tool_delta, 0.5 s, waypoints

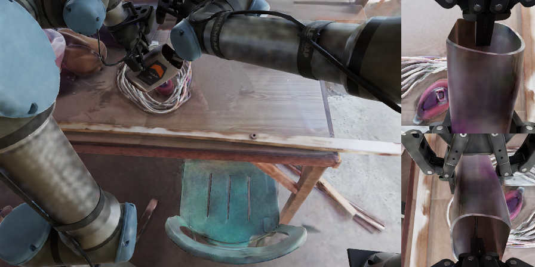R -108 563 647, -42 91 4, 10 0 99, 2. L -195 590 658, 28 96 -3, -10 0 -100, 57. Camera 764, -5 82 56, 100 6 0

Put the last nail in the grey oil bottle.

R493500494500500500515 L500500500500500500459
